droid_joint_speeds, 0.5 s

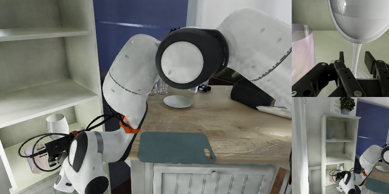R joints 22 57 3 -92 -140 125 -22, 772 229 -15, 97 -15 -22, -15 -99 1, 40. Camera 87 479 496, 61 -68 -40, -74 -67 0

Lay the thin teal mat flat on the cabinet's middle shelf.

[0.00, 0.00, 0.00, 0.00, 0.00, 0.00, 0.00, 0.55]
